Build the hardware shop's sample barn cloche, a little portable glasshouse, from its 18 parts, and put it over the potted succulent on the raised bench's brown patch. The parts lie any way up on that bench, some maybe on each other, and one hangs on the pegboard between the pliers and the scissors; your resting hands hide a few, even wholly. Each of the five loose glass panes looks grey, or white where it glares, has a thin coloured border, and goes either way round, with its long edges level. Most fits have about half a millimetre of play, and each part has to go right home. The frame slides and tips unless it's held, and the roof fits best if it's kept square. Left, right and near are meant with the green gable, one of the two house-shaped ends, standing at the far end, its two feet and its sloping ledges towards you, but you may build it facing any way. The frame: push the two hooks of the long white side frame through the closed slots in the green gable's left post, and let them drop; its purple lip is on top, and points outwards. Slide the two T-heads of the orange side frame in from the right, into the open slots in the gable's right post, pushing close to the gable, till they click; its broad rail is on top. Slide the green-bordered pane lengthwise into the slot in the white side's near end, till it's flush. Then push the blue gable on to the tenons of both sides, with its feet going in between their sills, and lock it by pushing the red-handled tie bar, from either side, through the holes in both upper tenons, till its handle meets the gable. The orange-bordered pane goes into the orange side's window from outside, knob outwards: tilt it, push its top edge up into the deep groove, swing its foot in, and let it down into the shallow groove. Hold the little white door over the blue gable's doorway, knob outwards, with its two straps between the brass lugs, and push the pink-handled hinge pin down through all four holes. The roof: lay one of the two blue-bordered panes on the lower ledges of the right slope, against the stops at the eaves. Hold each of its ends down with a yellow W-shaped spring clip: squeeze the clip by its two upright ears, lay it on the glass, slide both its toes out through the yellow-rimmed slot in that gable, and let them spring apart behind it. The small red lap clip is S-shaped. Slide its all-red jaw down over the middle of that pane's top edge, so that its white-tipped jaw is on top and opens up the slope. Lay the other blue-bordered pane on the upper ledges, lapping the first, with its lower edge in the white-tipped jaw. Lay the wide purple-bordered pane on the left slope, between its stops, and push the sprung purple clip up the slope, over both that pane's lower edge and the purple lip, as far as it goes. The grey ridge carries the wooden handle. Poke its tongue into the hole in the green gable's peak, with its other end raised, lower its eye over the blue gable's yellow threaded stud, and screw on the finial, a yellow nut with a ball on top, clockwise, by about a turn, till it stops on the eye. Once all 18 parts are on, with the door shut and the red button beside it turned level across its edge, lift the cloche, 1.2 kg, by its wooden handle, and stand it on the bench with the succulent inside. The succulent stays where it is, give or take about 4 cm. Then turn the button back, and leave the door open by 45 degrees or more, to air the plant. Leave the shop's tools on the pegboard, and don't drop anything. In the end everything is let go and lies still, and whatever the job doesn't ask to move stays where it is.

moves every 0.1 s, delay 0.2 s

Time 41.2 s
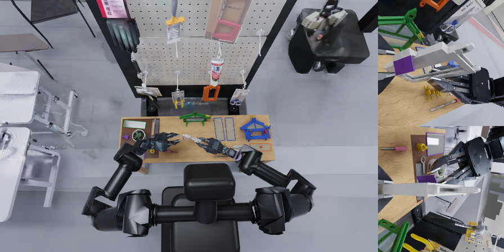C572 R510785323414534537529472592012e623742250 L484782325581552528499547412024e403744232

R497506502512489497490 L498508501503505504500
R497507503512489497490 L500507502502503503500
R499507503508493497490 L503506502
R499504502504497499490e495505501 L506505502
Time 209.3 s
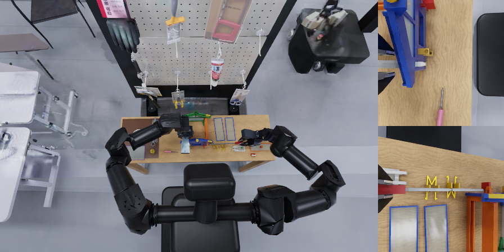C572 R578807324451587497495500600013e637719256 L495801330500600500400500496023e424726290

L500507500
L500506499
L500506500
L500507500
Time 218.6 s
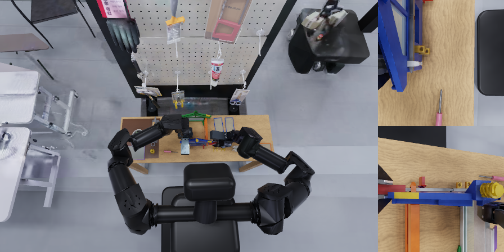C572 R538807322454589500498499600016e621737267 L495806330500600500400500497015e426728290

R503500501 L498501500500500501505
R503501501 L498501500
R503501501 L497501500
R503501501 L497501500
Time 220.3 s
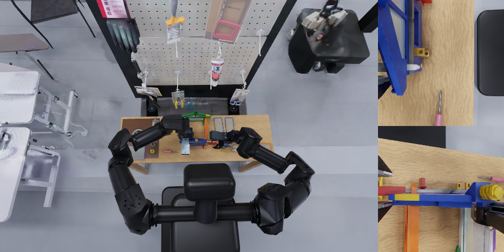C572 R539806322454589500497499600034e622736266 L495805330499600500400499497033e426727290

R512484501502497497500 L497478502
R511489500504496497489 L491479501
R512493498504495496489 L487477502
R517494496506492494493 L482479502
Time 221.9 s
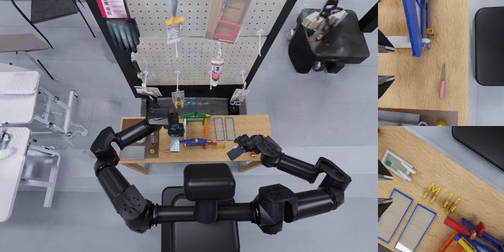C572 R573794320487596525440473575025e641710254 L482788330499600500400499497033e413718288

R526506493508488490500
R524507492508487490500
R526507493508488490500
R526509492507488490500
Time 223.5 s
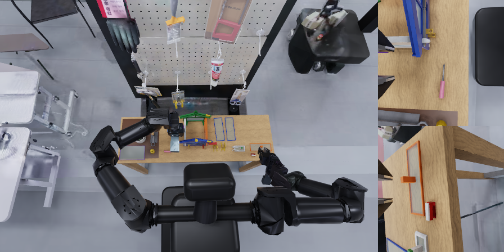C572 R612808315500573568400496504025e645698241 L482787330499600500400499497033e413716288

R507509500502497497500
R505510501501498498500
R502506502
R501506502
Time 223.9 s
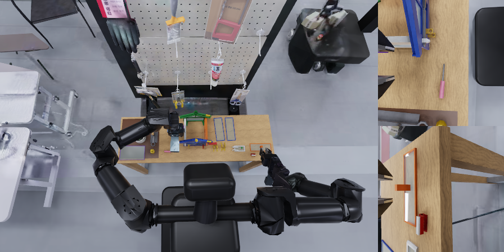C572 R615811316499570571400499499025e645701242 L482787330499600500400499497034e413716288

R500506504
R500506505
R501505506
R501505506
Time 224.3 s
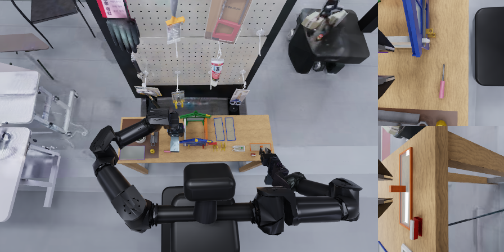C572 R615814317499571571400500499025e644703242 L482787330499600500400499497034e413716288

R500503505500499499500
R500501503
R500500502
hold
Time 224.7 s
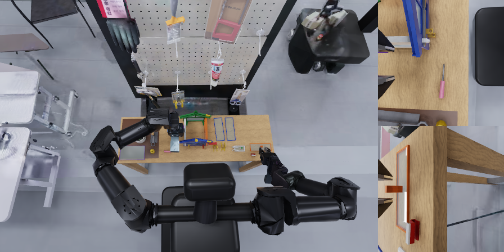C572 R615815318499571570400500499025e644704243 L482787330499600500400499497034e413716288

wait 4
R500503505
R500507508
R500506507
R501505505
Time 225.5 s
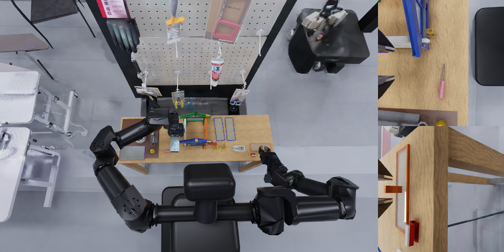C572 R615817320499571571400501498025e644706244 L482787330499600500400499497034e413716288

R501505505501500500500
R500505505
R499505504
R500505504
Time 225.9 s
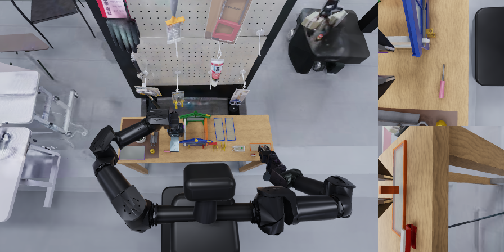C572 R615819322499570571400501498025e643708245 L482787330499600500400499497034e413716288

R500504505
R500503503
hold
R500500500500501501475
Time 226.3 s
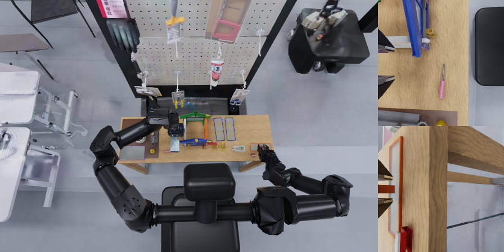C572 R615820324499570572400501498025e642710245 L482787330499600500400499497034e413716288

R500500500500501501475
R500500499500500500487
R500500499499500500490
R500500499499500500490
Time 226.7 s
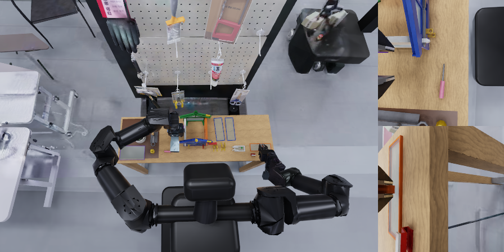C572 R615820324499570572400500499011e642710246 L482787330499600500400499497034e413716288

R500500499500500500490
hold
hold
hold
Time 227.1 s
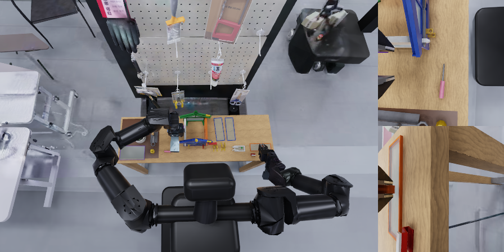C572 R615820324499570572400500499011e643709245 L482787330499600500400499497034e413716288

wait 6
R500487500
R499474500
R497464504501502501490
R493460506502504502490
R488465507502506503490
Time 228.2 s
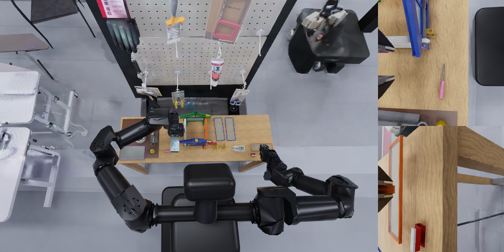C572 R615812323500570571400500500011e644704244 L482787330499600500400499497034e413716288

R486471508501507504490
R480479509500509506490
R478484511499512507490
R472489512498514509490
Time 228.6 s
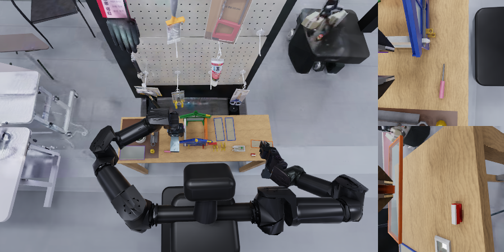C572 R610800325505570571401496512011e645699243 L482787330499600500400499497034e413716288

R471491513498515509490
R470493513499515510490
R470493513499515510490
R471494512498515510490
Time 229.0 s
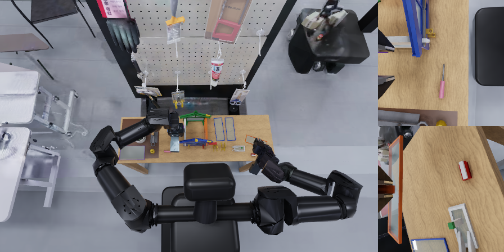C572 R598798328513575565409484538011e643706247 L482787330499600500400499497034e413716288

R470493513498514510490
R471493513497514510490
R471493513497515510490
R471493513497514511490e485528513
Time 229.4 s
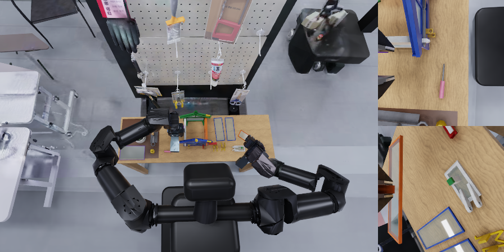C572 R588796332517580557423475558011e638717253 L482787330499600500400499497034e413716288

R471495512495513512490e484527512
R475496512494513512490
R475495512494512513490
R476495512493510513490
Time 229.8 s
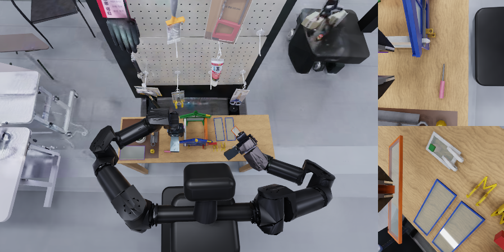C572 R577795334515587547438471573011e633725258 L482787330499600500400499497034e413716288

R477495512493509513490
R478495512492509513490
R479495511491508514490
R480495512492507514490
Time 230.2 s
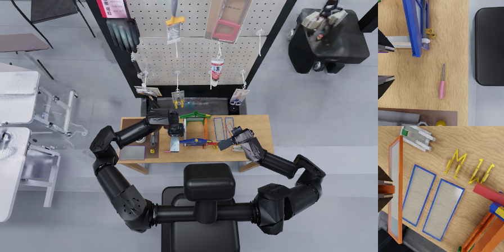C572 R567795337503594533455472585011e627731263 L482787330499600500400499497034e413716288

R481495512492507514490
R480495511491507515490
R481495511491507515490
R481496511492507514490
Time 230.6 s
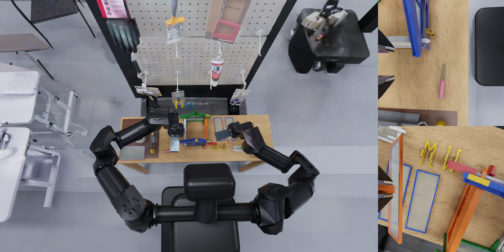C572 R559794339486597518470478593011e622735267 L482787330499600500400499497034e413716288

R481497511491507514490
R480499510491507515490
R480501511491507515490
R481508509491506513490
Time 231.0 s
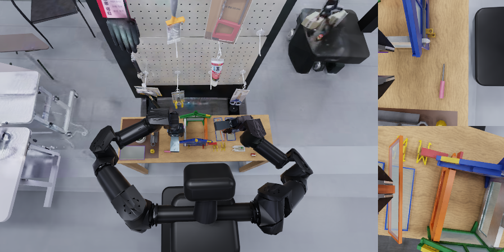C572 R549794343465594505484489598011e616739270 L482787330499600500400499497034e413716288

R483513508492505512490
R487523506494504509490
R490531505496503506490
R493525502497502504490
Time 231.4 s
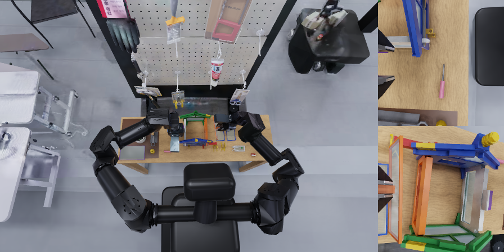C572 R543800345453588498491497600011e610743272 L482787330499600500400499497034e413716288

R495522501498501503490
R496521502
R496521500
R497513500
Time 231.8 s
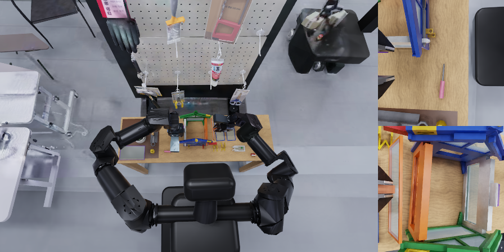C572 R541810346449586496493500600011e606746272 L482787330499600500400499497034e413716288

R497510500
R496509501500500501490
R495508500e492505499
R495505501e492505499
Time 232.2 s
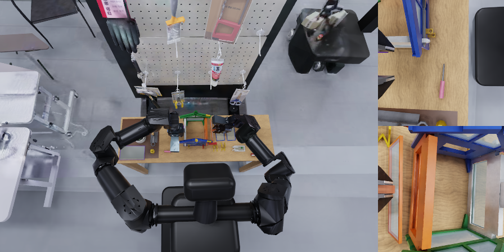C572 R539815346449586496493500600011e603747272 L482787330499600500400499497034e413716288

R493503501
R493502502
R493502501
R493503501
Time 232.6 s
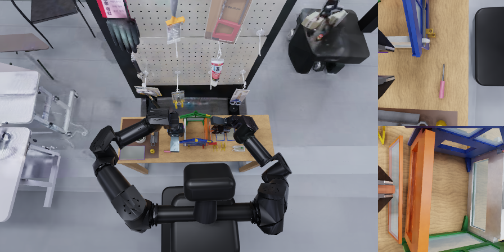C572 R537818346448586496493501600011e601749272 L482787330499600500400499497034e413716288

R495501501
R498500501
R500499502
R499499502
